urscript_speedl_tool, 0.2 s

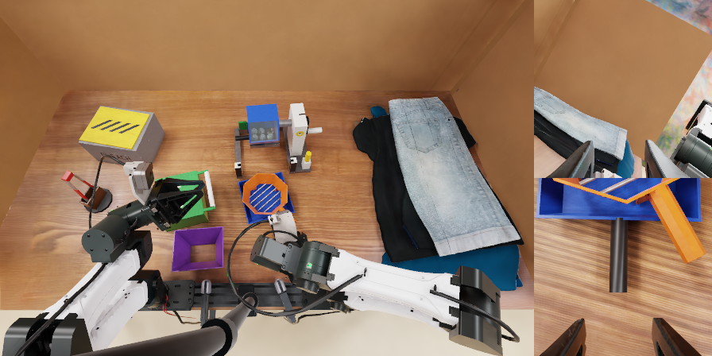R 42 717 178, -14 85 51, 96 -1 28, 39. L -142 490 227, 92 -29 27, 10 -50 -86, 32. Camera 805, 0 89 46, 100 0 0

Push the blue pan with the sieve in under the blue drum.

speedl(in_tool([-0.008, -0.009, 0.037, -0.01, 0.02, -0.02]), a=5) # right
rq_move(146) # right
speedl(in_tool([0.000, 0.000, 0.000, 0.00, 0.00, 0.00]), a=5) # left
rq_move(169) # left
